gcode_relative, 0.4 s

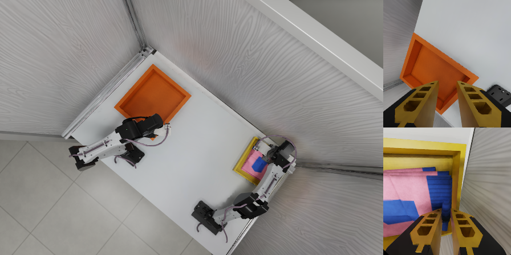R 495 -330 66, 24 3 -97, 97 9 24, 12. L 218 226 209, 36 -7 -93, -82 -51 -27, 29. Camera 235 24 1254, 8 6 -100, 63 -78 0

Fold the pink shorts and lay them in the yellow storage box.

T1 G91 G1 X2.8 Y0.3 Z-5.8 A-0.2 B1.8 C0.0 S0.0
T2 G91 G1 X0.0 Y0.0 Z0.0 A0.0 B0.0 C0.0 S29.7
